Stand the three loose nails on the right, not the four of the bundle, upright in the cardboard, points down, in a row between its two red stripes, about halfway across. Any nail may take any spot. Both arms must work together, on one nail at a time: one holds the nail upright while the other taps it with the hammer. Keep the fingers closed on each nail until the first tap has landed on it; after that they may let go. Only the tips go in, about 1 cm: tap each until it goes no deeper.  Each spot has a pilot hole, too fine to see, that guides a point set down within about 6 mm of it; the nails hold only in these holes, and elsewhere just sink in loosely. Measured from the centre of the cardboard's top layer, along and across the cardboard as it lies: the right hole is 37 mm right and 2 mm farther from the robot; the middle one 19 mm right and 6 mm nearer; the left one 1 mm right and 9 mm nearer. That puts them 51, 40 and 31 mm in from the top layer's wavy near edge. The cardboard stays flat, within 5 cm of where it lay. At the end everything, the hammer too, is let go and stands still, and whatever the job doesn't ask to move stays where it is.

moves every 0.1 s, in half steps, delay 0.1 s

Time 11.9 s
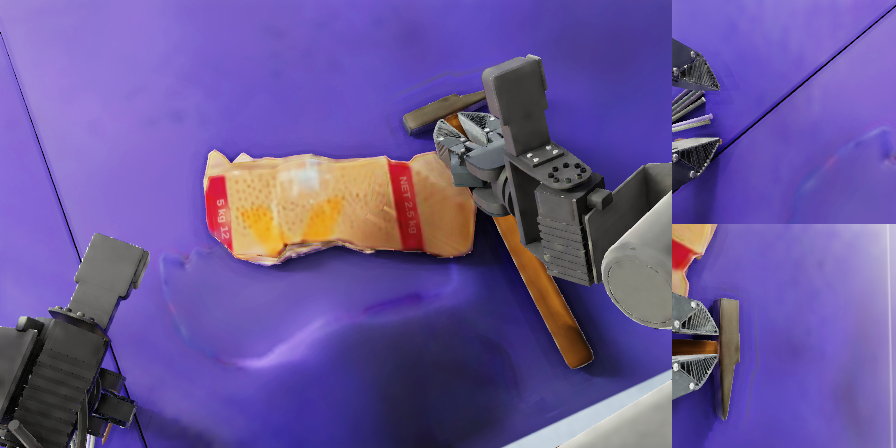C572 R531706346472570566592500539020e600650240 L437707271484599505594517472045e410613214

L509502537
L505490523500498500476
L502480507500500500476
L506484496498500493481
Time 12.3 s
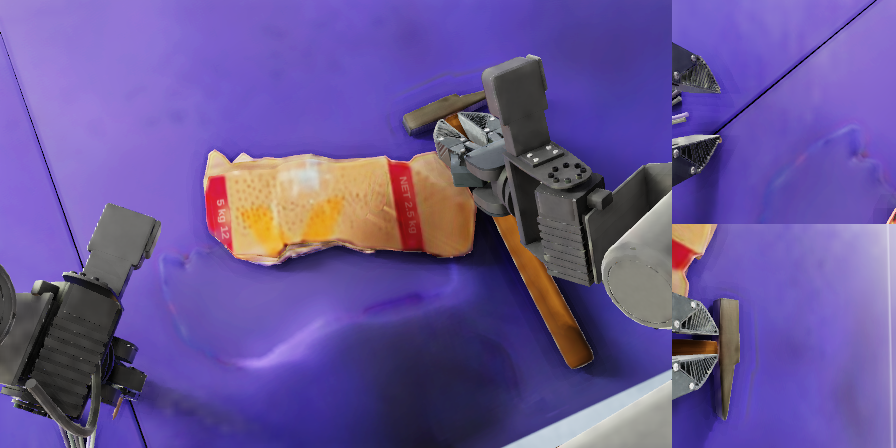C572 R531706346472570566592500539020e600650240 L439705277484599505595516472034e411611220

L514492490495500488493
L514496490495500488500e492482499
L506498496498500493500e492480504
L501496498499500496500
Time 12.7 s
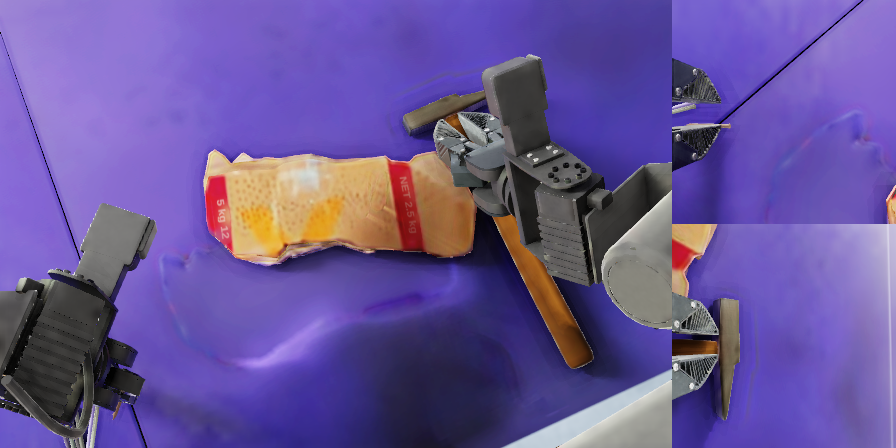C572 R531706346472570566592500539020e600650240 L442704275492600502595508471022e410609219

L506500496498500493500
L508502494498500493500
L506504494498500493500
L507508492496500492500
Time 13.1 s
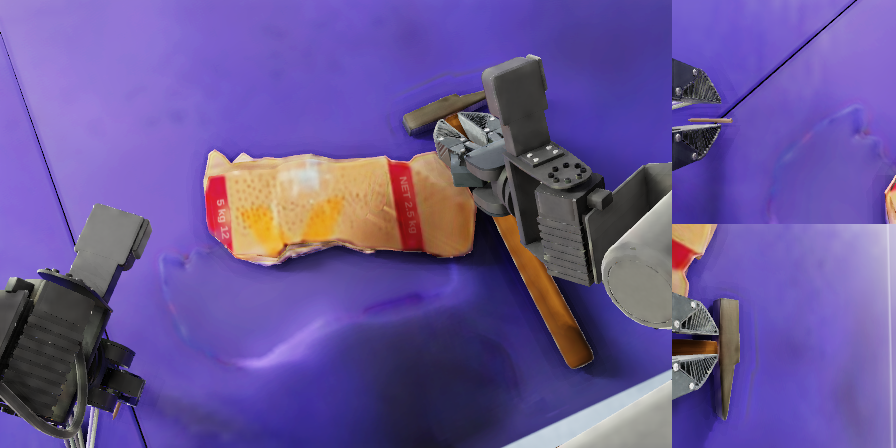C572 R531706346472570566592500539020e600650240 L444704274498600501596503471021e409607219

L504508493497500495500e495488503
L503506497e495488503
L497502501
L497504501
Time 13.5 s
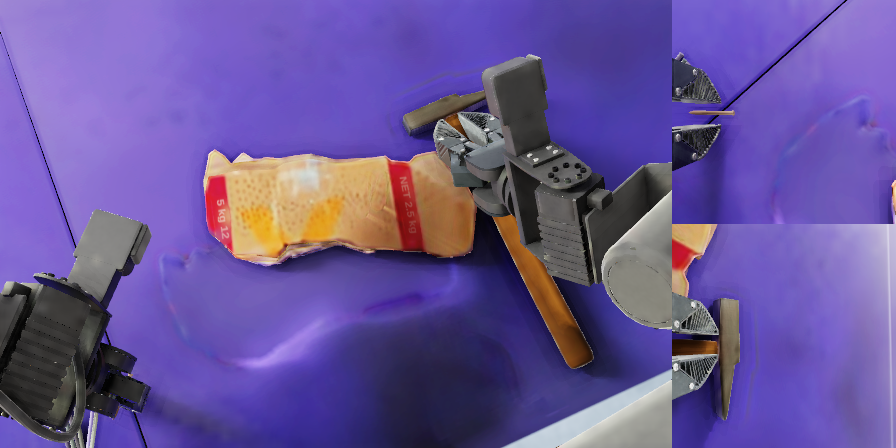C572 R531706346472570566592500539020e600650240 L445705272500600499596500471021e409606219

L499506502
L500500500
L500500500
hold
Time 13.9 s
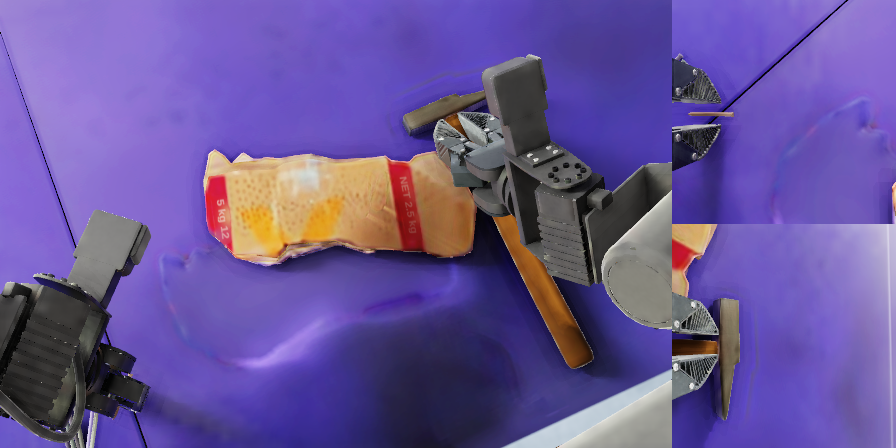C572 R531706346472570566592500539020e600650240 L444706273500600500596500471021e409606219

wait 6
L500502500500502500495
L499506502500504500495
L500506500500502500495
L501506498500500500495
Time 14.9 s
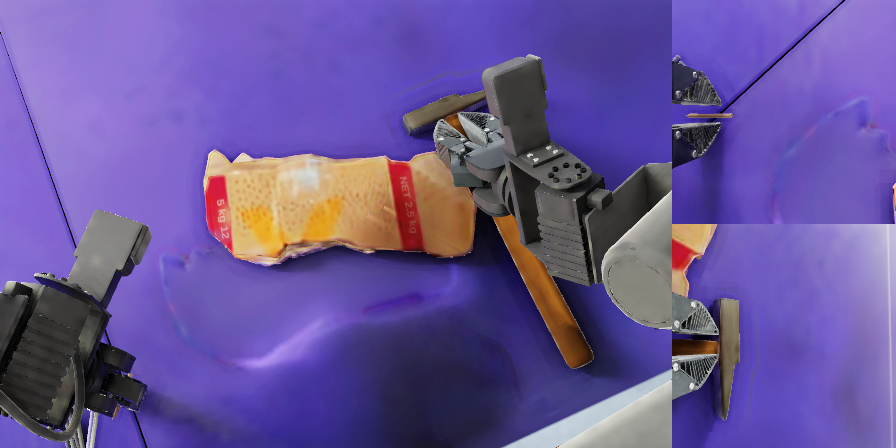C572 R531706346472570566592500539020e600650240 L444706273500600500595500470018e409607219

L501506498500500500495
L500506500500500500495
L501506498e497490503
L503506499e496488505
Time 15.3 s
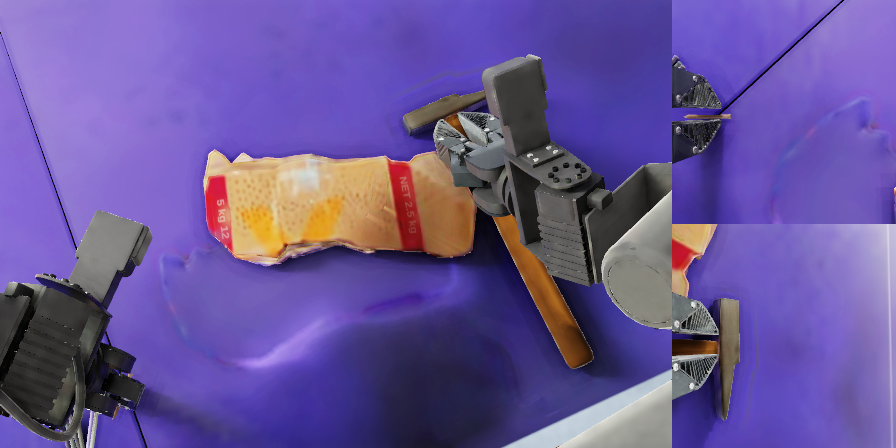C572 R531706346472570566592500539020e600650240 L444707273500600500595500470012e409607220

L500504500
hold
L500504500
L500504500
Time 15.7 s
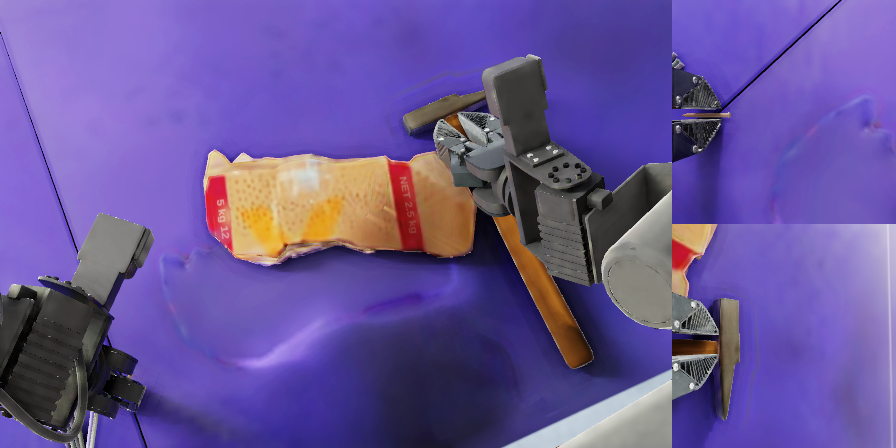C572 R531706346472570566592500539020e600650240 L444708273500600500595500470011e409606220

L500506500
L502506501
L500500500
hold
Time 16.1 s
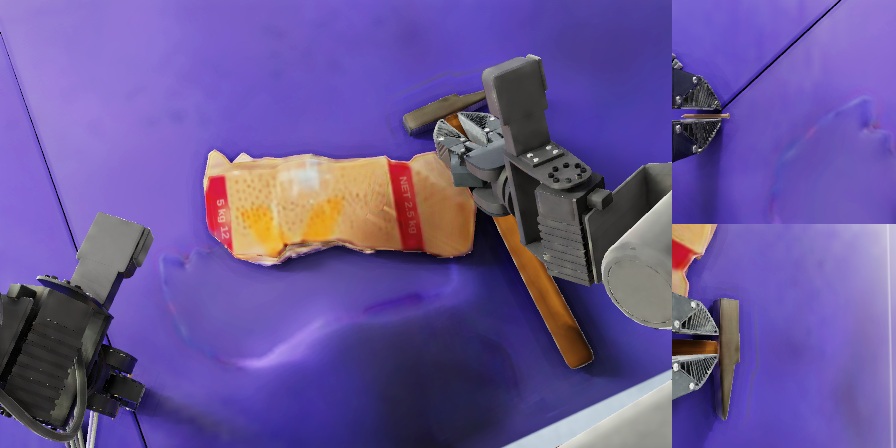C572 R531706346472570566592500539020e600650240 L444708273500600500595500470011e409606220

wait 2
L500500500500500500495
L500500500500500500495
L500500500500500500495
L500500500500500500495
hold
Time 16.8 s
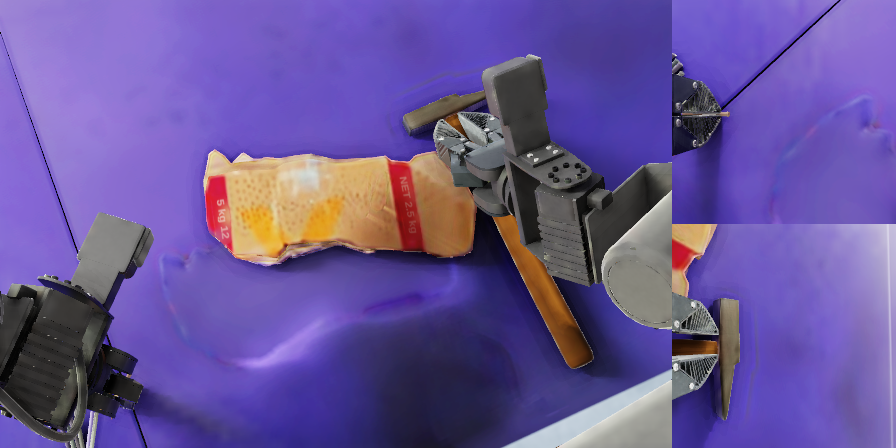C572 R531706346472570566592500539020e600650240 L444708273500600500595500470003e409605220

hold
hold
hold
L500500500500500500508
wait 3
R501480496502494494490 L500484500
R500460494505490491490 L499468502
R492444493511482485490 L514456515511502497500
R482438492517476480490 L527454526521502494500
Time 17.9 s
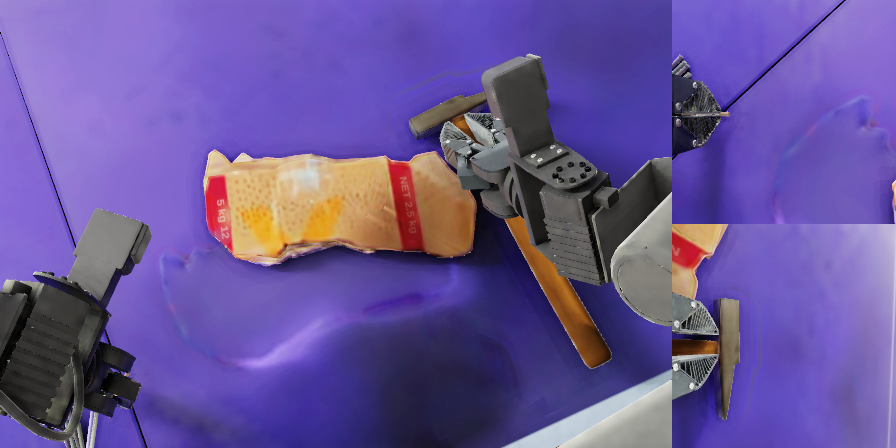C572 R532703344473571565590494544018e603649242 L445704273500600501595500470003e408604219

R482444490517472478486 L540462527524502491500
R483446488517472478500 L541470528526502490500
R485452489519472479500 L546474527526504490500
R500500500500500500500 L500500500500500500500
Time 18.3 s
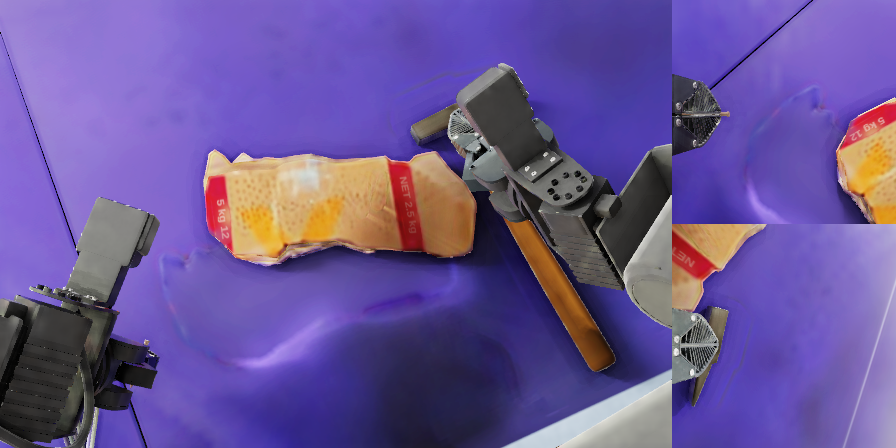C572 R530693342472568568578475557000e609646247 L451697280505598519595501469003e406602214

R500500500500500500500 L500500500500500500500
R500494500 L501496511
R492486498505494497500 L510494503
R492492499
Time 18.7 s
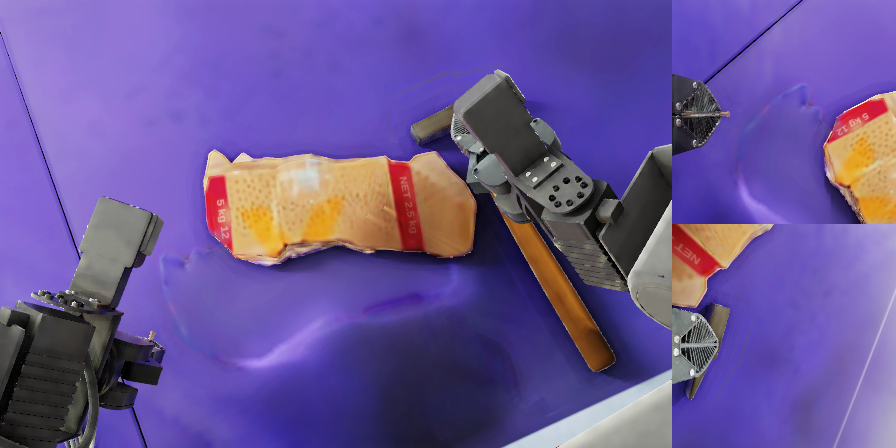C572 R531693342473568568576472558000e611645249 L452696281506598521595501468003e405602212

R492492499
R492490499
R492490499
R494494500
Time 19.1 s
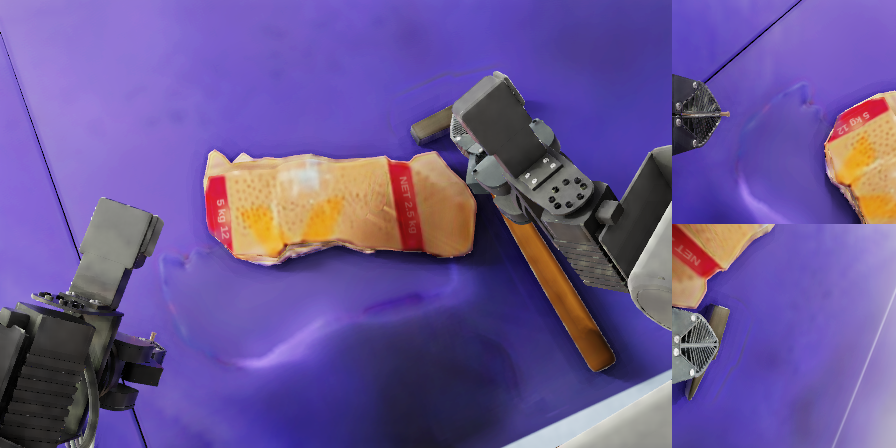C572 R531693342472567569576472559000e611644249 L452696281506598521595501468003e405603212

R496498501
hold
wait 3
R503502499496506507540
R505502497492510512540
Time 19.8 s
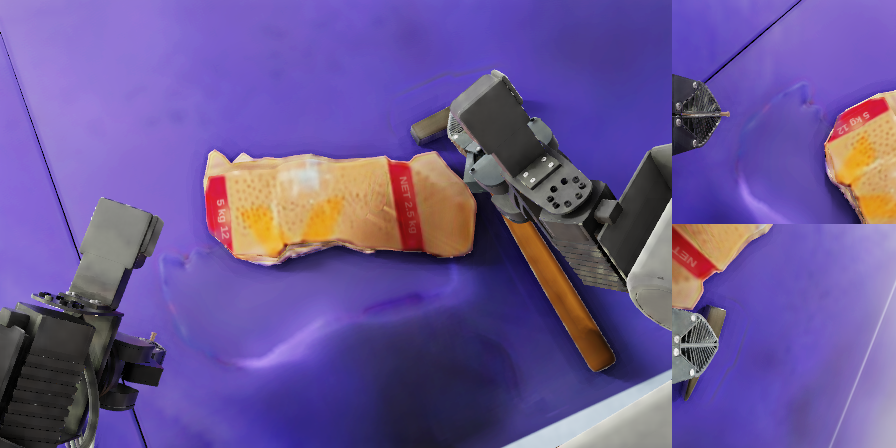C572 R530692342471567569576473558004e611645248 L452696281506598521595501468003e405603212

R512504495491514516540
R513504494488516519540
R511506493488514517537
R512504495490514518526
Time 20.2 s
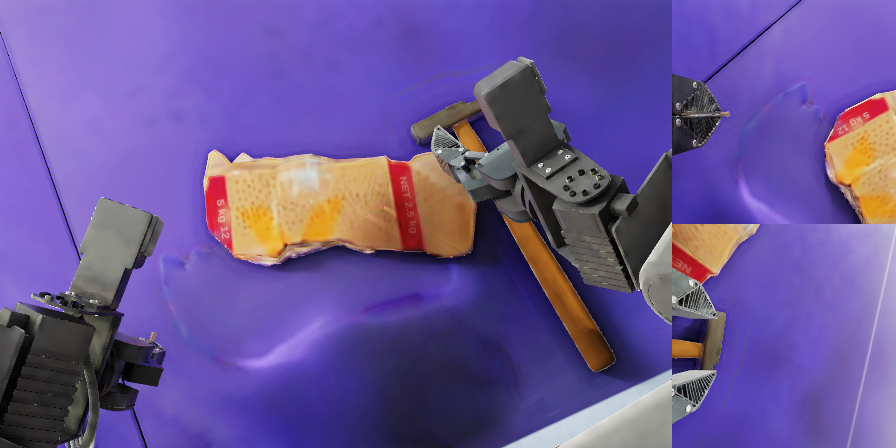C572 R531693341470568566584486553056e608646243 L452696281506598521595501468003e405603212

R512506495489514520512
R513506494488514517500
R511506497493510508500
R506504500
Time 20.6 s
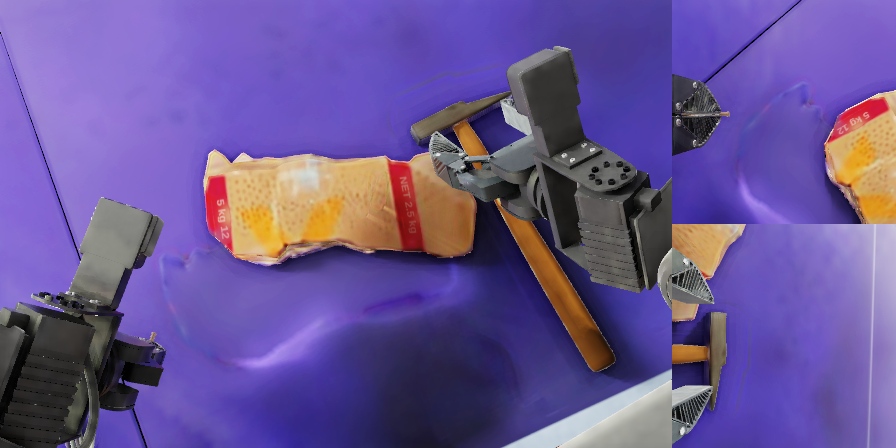C572 R532693340467569565589499546075e606648238 L452696281506598521595501468003e405603212

R504502499
R504502499
R504502499
R504502501
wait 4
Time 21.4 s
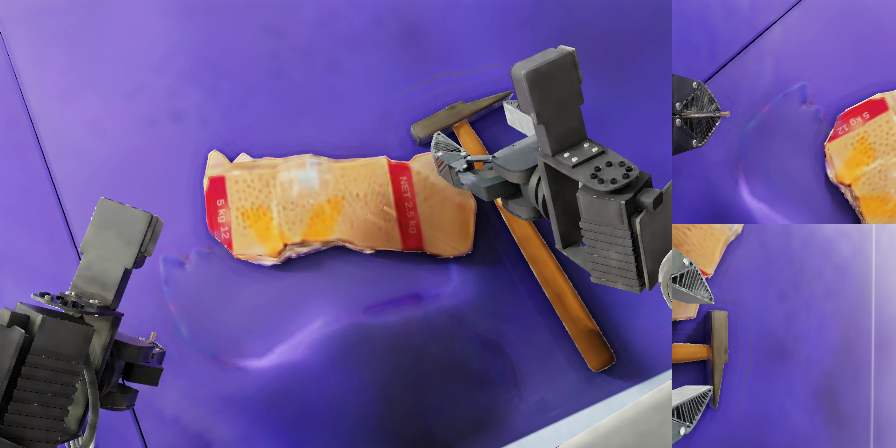C572 R533693340468569565590500544075e605648237 L452696281506598521595501468003e405603212

R508522501500500500464
R514538502498500499464
R516546497497500497471
R507524498498500499489
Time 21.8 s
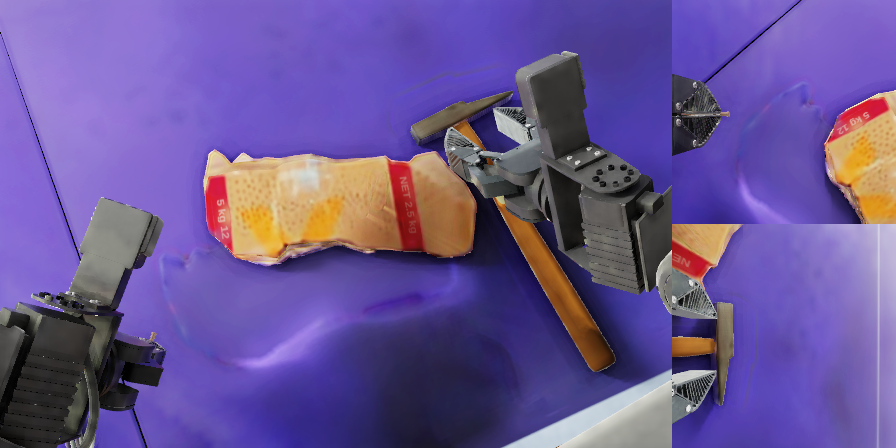C572 R535698341469570565590500544045e606647237 L452696281506598521595501468003e405603212

R499522496
R499522497
R499524496e514494509
R497520495e514494509
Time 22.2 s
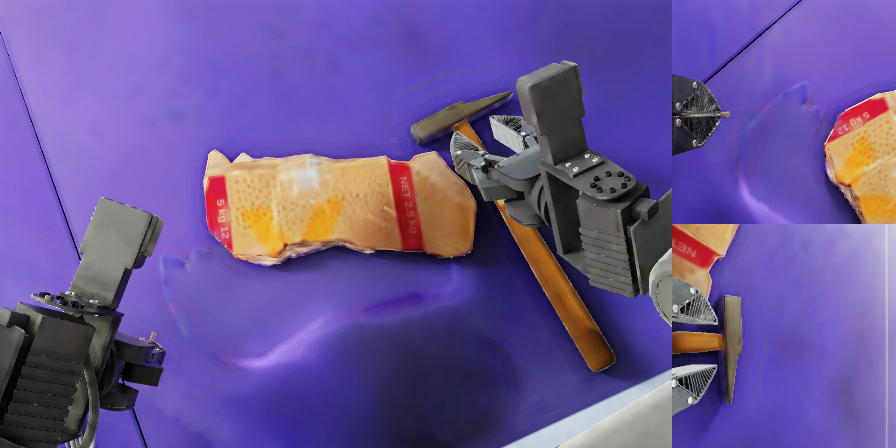C572 R536702341469570564590500543039e607647237 L452696281506598521595501468003e405603212

R499516497
R497512497
R498512499
R496512499
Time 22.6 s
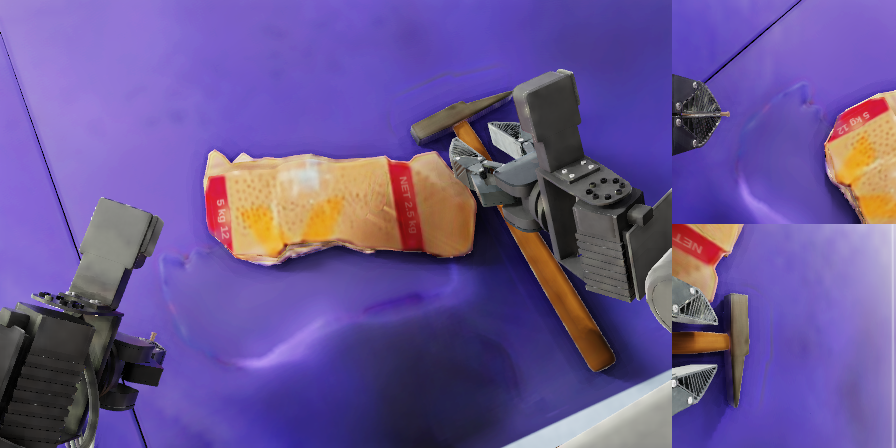C572 R536705341469570564590500543039e608646237 L452696281506598521595501468003e405603212

R498512499
R496506499
R496502499500498500462
R496500499500498500462
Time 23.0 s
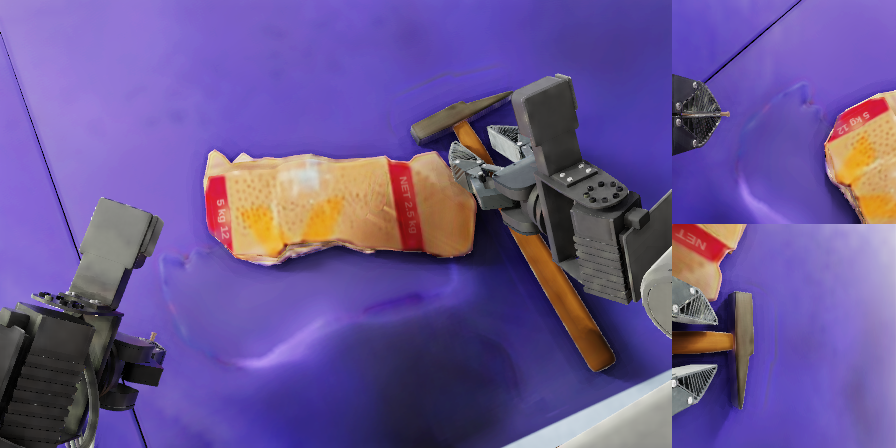C572 R536707341469570564590500543034e608646237 L452696281506598521595501468003e405603212

R498500499501500498472
R499498502501500498481
R499498502500500500481e508496507
R500500500500500500481
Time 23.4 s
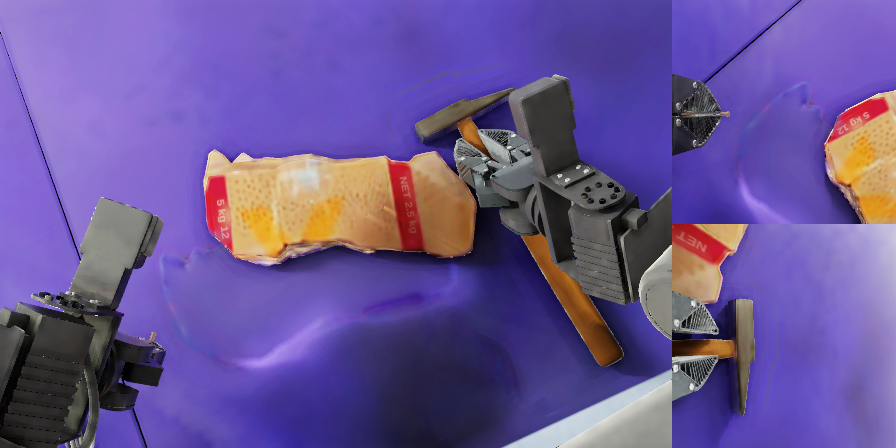C572 R536707341469570564590500544021e608646238 L452696281506598521595501468003e405603212

hold
hold
hold
hold
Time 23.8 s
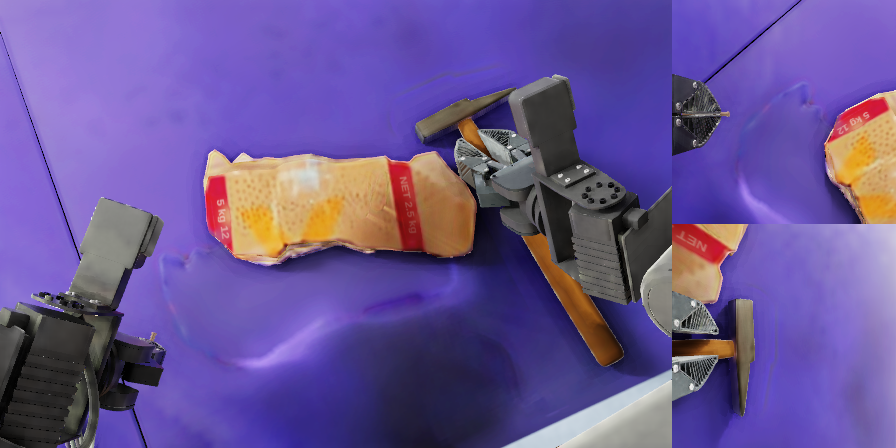C572 R536707341469570564590500544021e610646239 L452696281506598521595501468003e405603212

R498478499503494497490 L510496507504500499500
R497458497505490491490 L522492516508502496500
R490444497513482485490 L539486529513502494500
R486440498516476482490 L551482537517502493500
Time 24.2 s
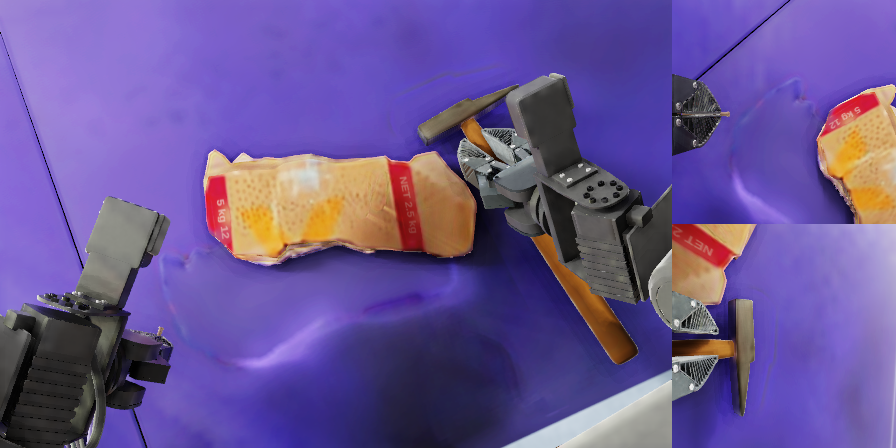C572 R536703340470571564588494548021e612645240 L455695283508597525595501468003e405603212

R487446494517474478490 L559482540520504492500
R487446496519474479490 L559482540520504492500
R485452493521472480490 L554486536520504492500
R486458491521472481490 L548490532520504490500
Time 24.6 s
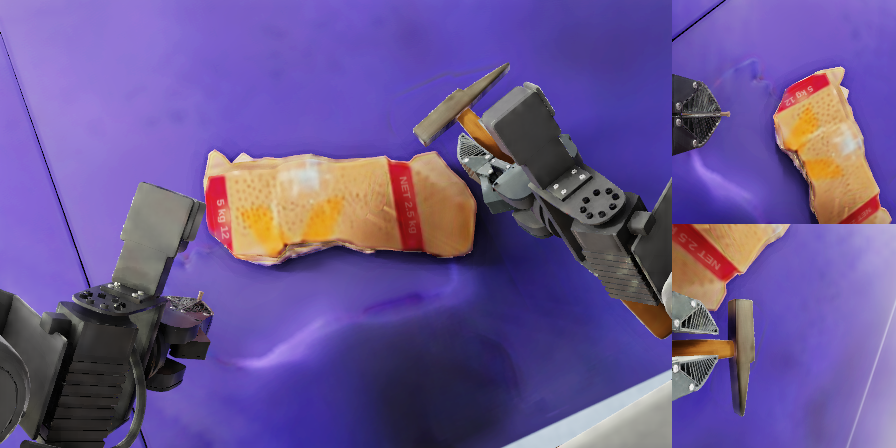C572 R535694338469568567575475561021e618641247 L465691291513592537594500466003e406606212

R487464489521472481490 L543496524520502490500e507526479
R487466489523472482490 L537498522520502490500e506528475
R484466491523472482490e529468533 L536500518520502490500
R483466488521472481490e525468533 L534498519520502490500
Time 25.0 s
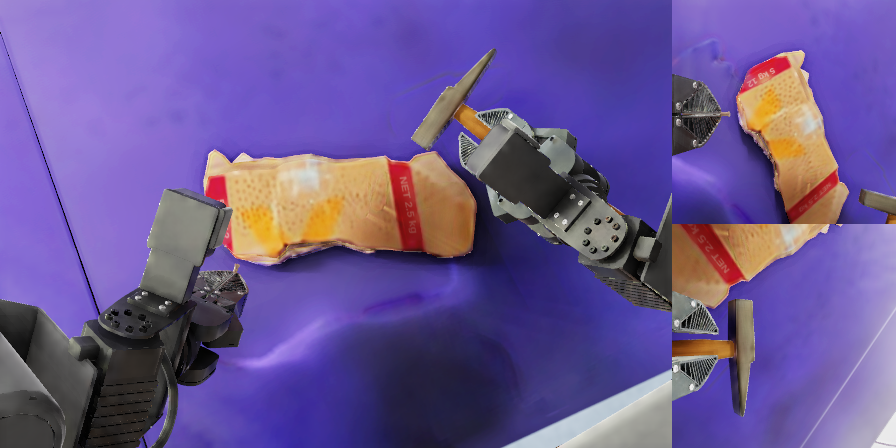C572 R533687337466562570558456568021e626634254 L473690297520584551593500464003e408610209

R485472489523474486490 L536500518520502490500
R487476489525474489490 L534502517520502490500
R490482486525474487490 L535504515518502489500
R490484486525472487490 L532504517518502489500
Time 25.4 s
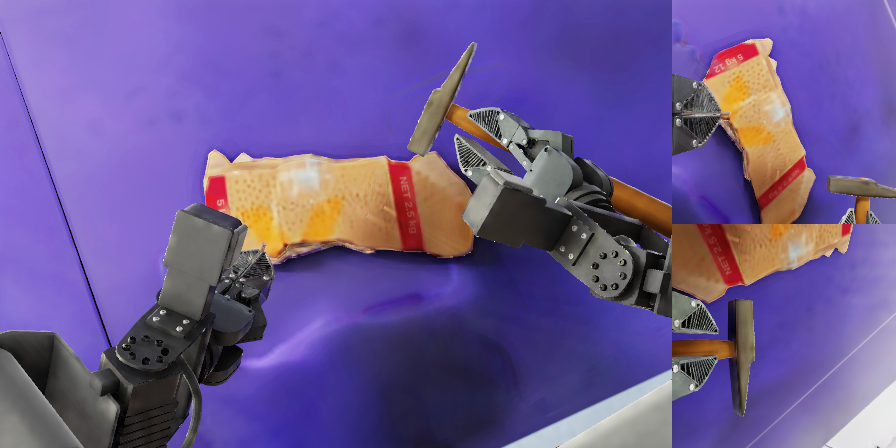C572 R531683335459555573540439568021e631627260 L480689302526573563593499462003e409614206

R487480489527472488490 L534502519520502490500
R491484489525474487490 L536504518520502492500
R490484486526474492490 L536504518518502491500
R489482488528474492490 L534504519518502489500
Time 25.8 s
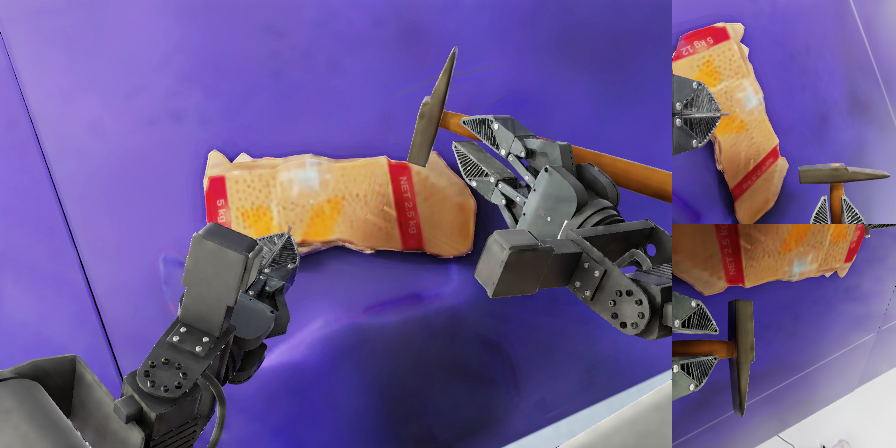C572 R529679333449545574522424561021e635619265 L486689306532561573592500460003e411618204

R493486489527474494490 L534502519520502490500e525538489
R490484491527474496490 L534504517520502490500e528540490
R492484491528474497490 L534504519520500490500
R492482491528474497490 L531504522520500490500
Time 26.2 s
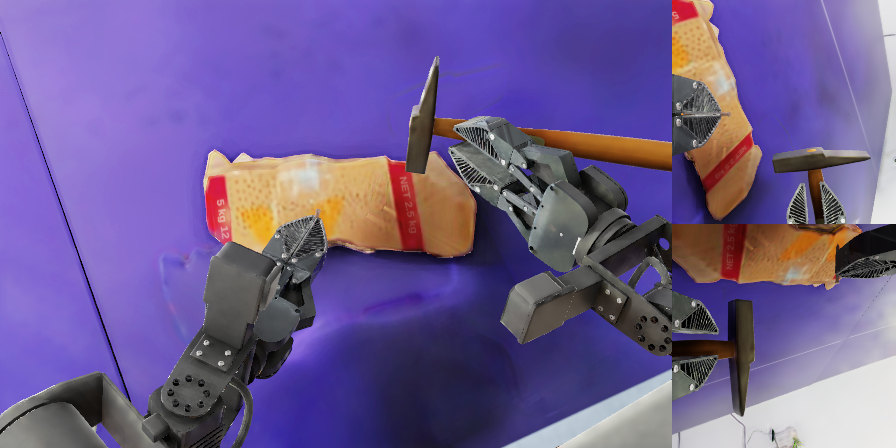C572 R526676330437533571508413548021e638613268 L493688311537547580591500459003e416625202

R493484489528474497490 L534504519518502489500
R492484491528476497490 L534504519518502491500
R492484491529476501490 L533504521520502492500
R492482491528474503490 L533506521520502490500
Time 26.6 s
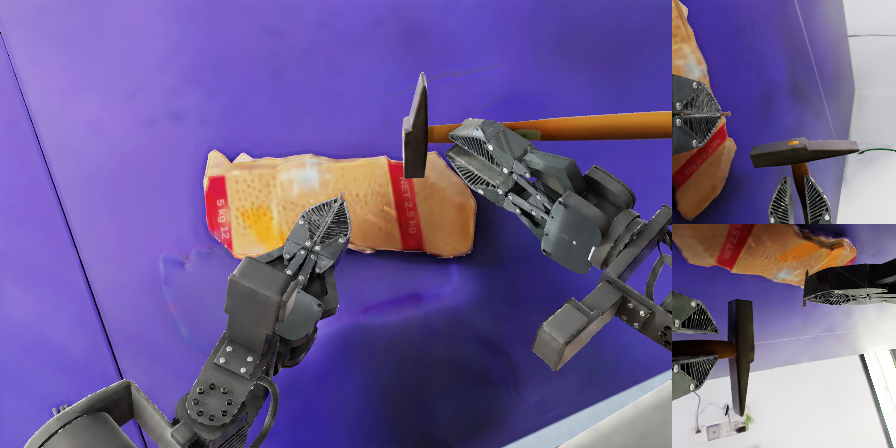C572 R525673328426520564499405530021e639609270 L499688316540532586590500457003e422631204

R494484492526476504490 L529516520518500491500
R495484496523480505490 L524520516515500492500
R495488496518484504490 L519516512513500494500
R494490498514488502490 L511514510510500495500e538526500
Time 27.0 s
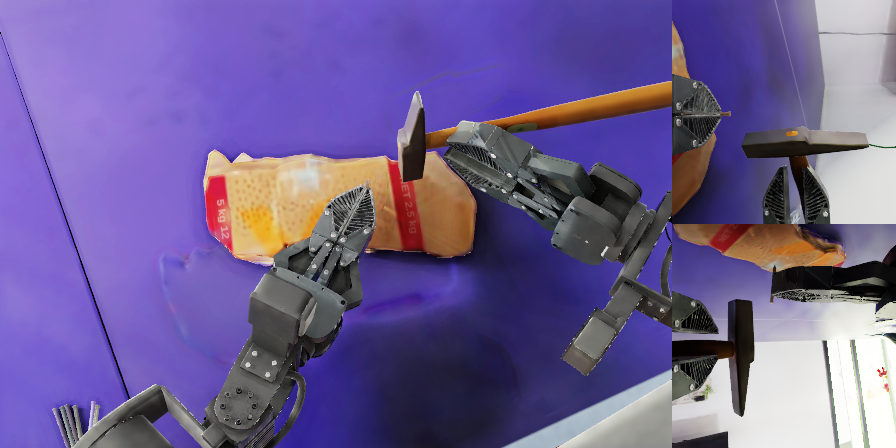C572 R523670326416508553498401513021e639609272 L505690319543518588590500456003e430638206

R494490498511490504490 L511512510508500496500e534522500
R494490498510492503490 L508512509506498496500
R496490499508494502490 L508508507
R496490499507494504490 L507508504505500497500
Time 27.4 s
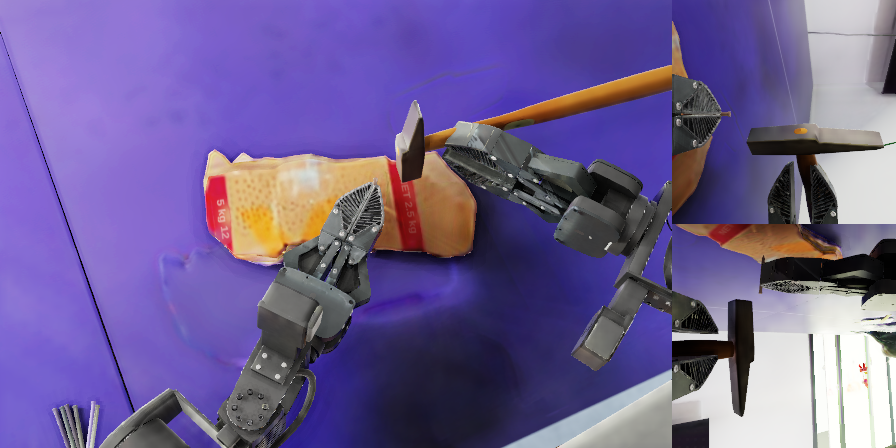C572 R523669325412504548498400505021e638609272 L507692321543513589590500456003e436642207

R495492496507494504490 L506504506505500497500
R495492496506494502490 L506508506505500497500
R496492499506496502490 L506504506
R497492501 L503504503
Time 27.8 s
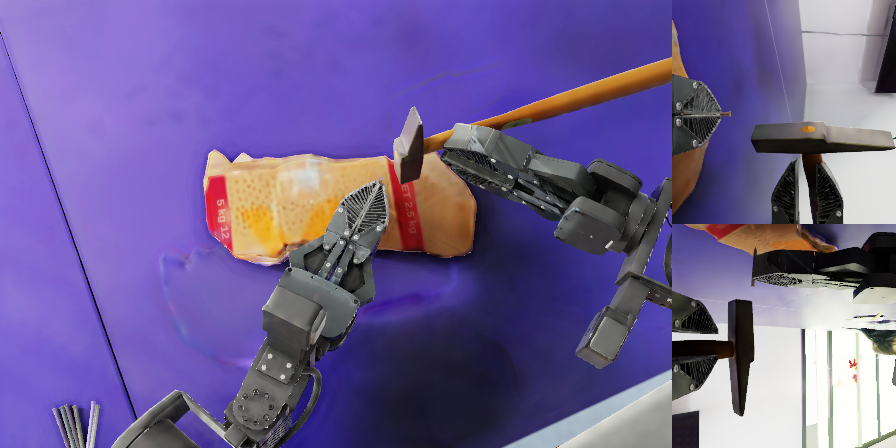C572 R522669325411501545499400501021e638610273 L508693322544509590590500456003e440644208

R497494501
R496494499
R498494499
R498494499
R498496499
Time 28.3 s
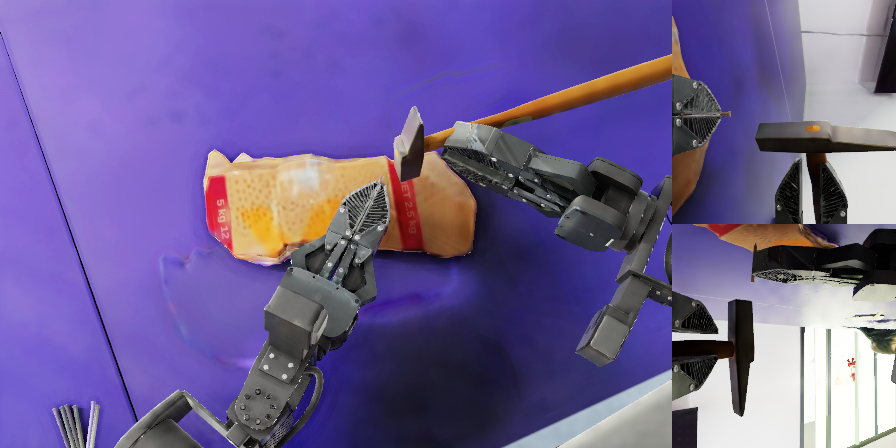C572 R522668325410500544500400500021e637611273 L508694322544509590590500456003e441645208

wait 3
R477514499 L501504498
R455530496 L499508496
R467536498 L499516496
R491532501 L499520497
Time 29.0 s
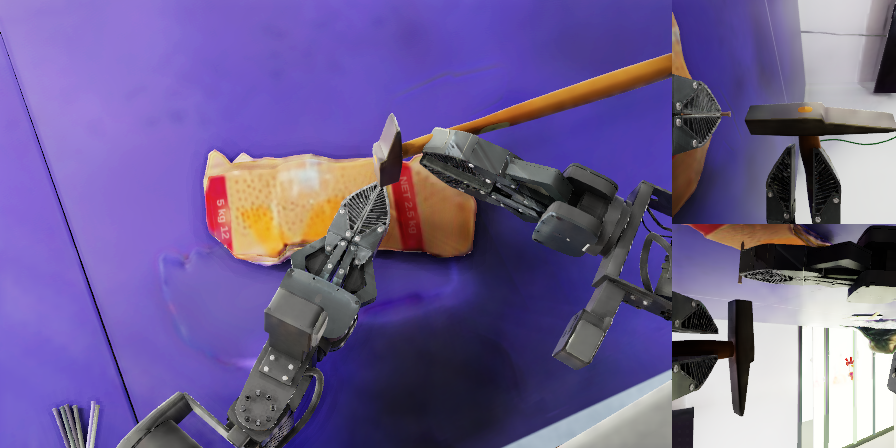C572 R517671324410499544501400500021e635615272 L508694322544508590590500456003e441645208

R503528503 L500520500
R502522501 L500518500
R500544500 L501514498
R502568501 L501512498
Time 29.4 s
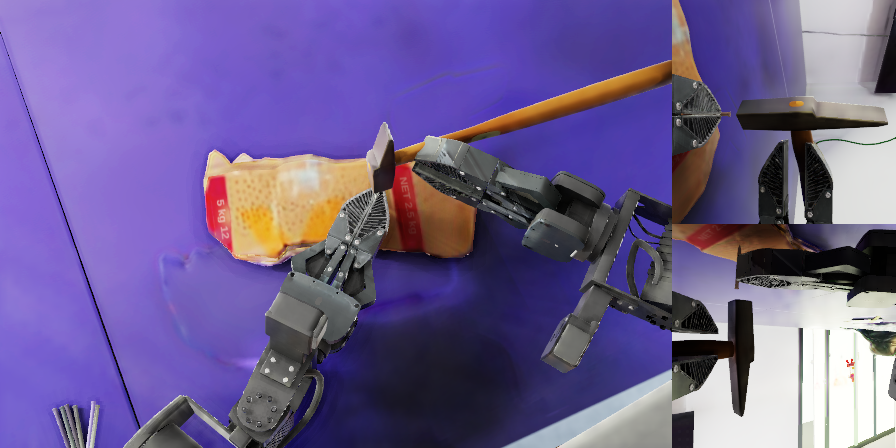C572 R516676324410499544501400499021e632619271 L508697322544508590590500456003e444646209

R503554499 L501506498
R503522499 L500502500
R507514498497500495490 L502502501
R507486498497500495490
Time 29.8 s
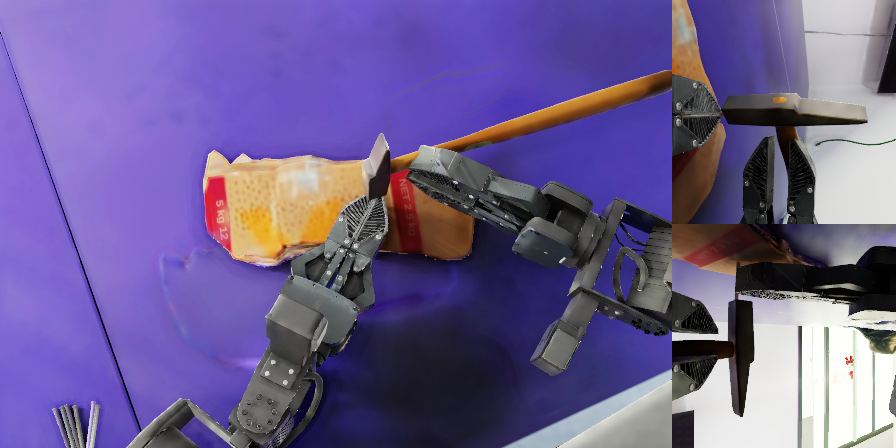C572 R516681324410497544503400499021e629623270 L508699322544509590590500456003e445646209

R507458498
R504464499 L500502500500500500514
R504488501 L501504498500500500513
R504506499 L501502498500500500510
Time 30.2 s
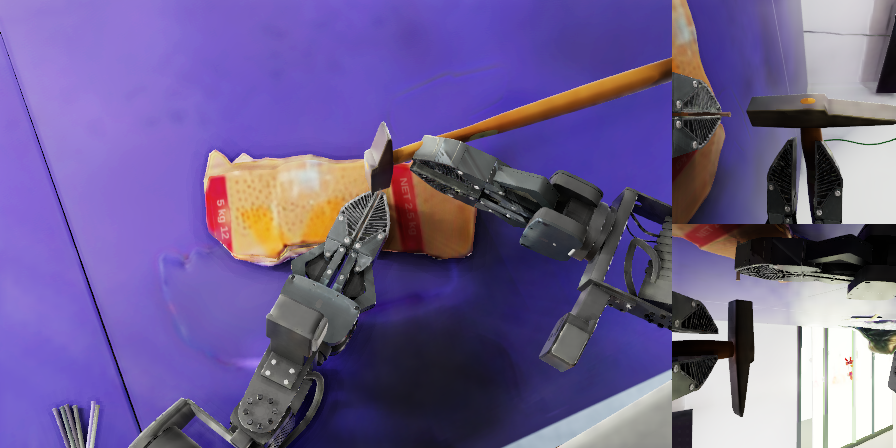C572 R516675324410499544501400499021e632619271 L508699322544508590590500456009e445647209

R504506499
R504504499
R504506499
R502504501
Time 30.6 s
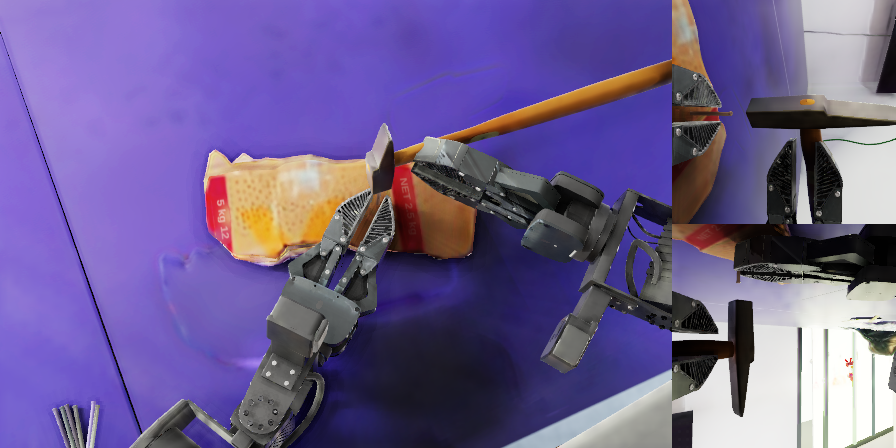C572 R516675324410499544501400500021e633619271 L508699322544508590590500456015e445646209

L495486490
L490472480
R502504501 L483458467500500500530
R502508501 L481448460500500500530
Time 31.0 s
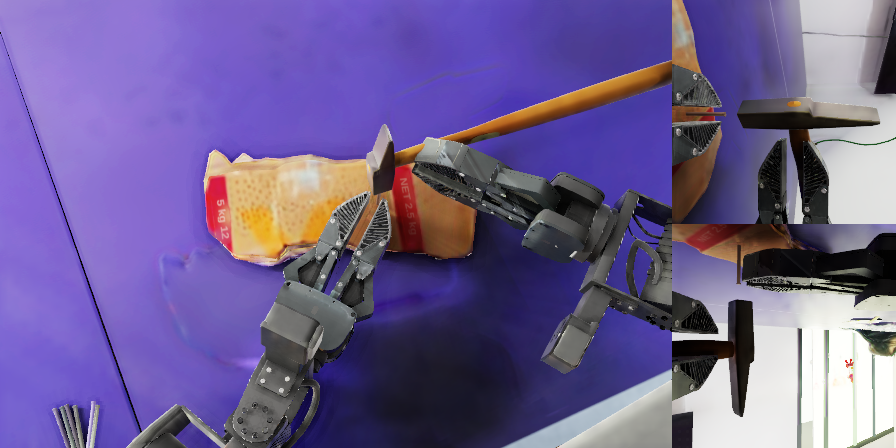C572 R517676324410500544500400500021e632620271 L506694318543508590590500457022e440645206

R500536500 L489466475500500500523
R499562497 L499488491500500500508e495498484
R497552497 Le505504491
R499502497
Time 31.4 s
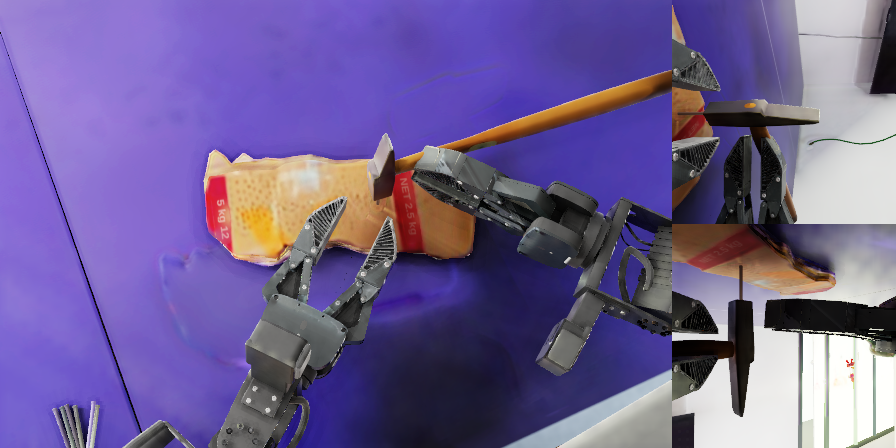C572 R516682325410498544502400499021e630623270 L505690315543508590590500457044e435642202

R503466497
R503494497e509496490
R498532499e484528484
R501540496
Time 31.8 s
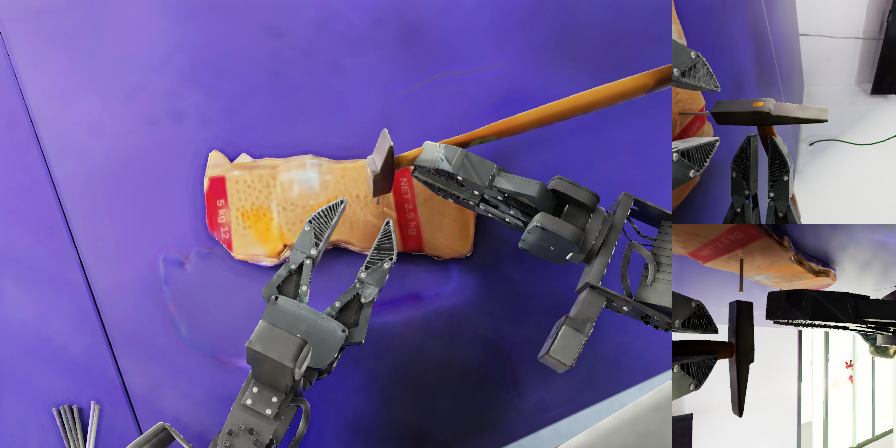C572 R517682325410499544501400499021e631623270 L505690315543508590590500457044e435643201

R501518498
R503488497
R503466497
R503454497
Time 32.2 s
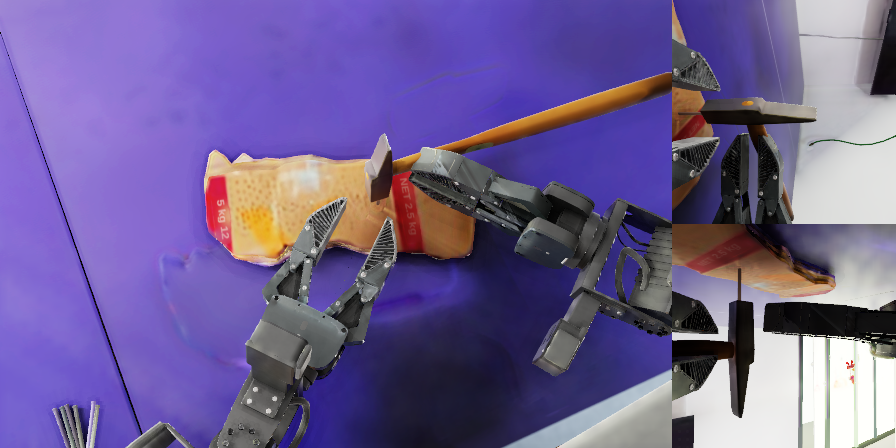C572 R516681324410500544500400500021e630624269 L505690315543508590590500457044e435643201

R499454497
R499464497
R501470498
R500476500
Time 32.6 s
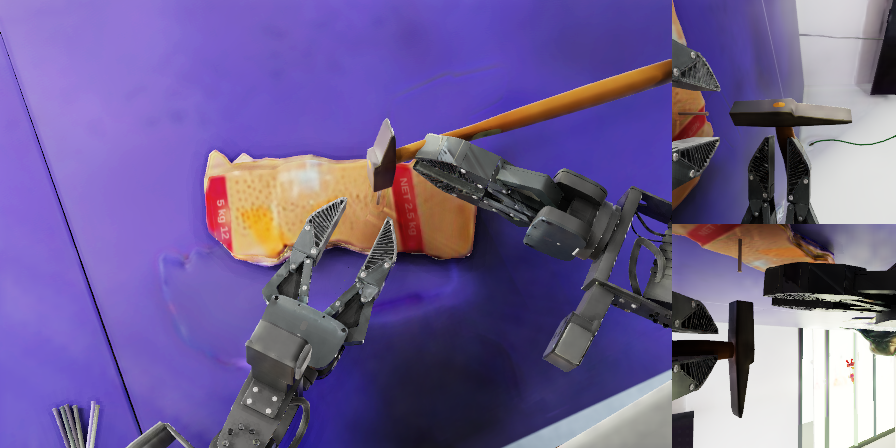C572 R517673324410500544500400500021e634618270 L505690315543508590590500457044e435643201

R500480500
R498484499
R501486498
R501488498
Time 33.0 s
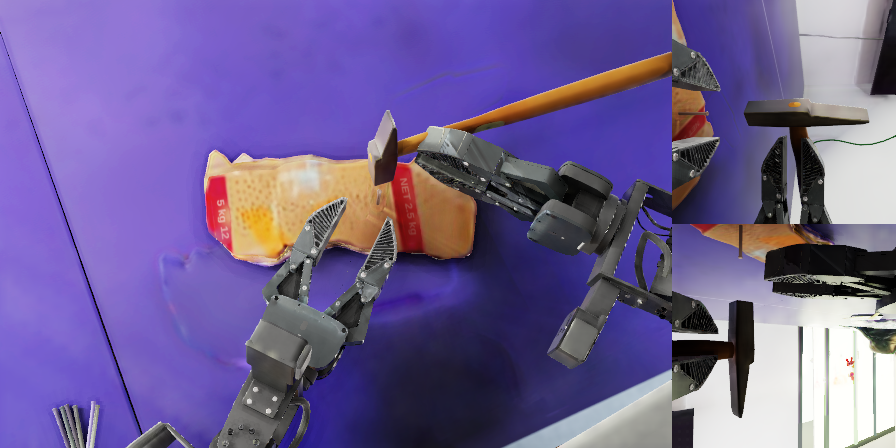C572 R517670324410500544500400500021e635616270 L505690315543508590590500457044e435643201

R500488500
R498488499
R500490500
R501494498
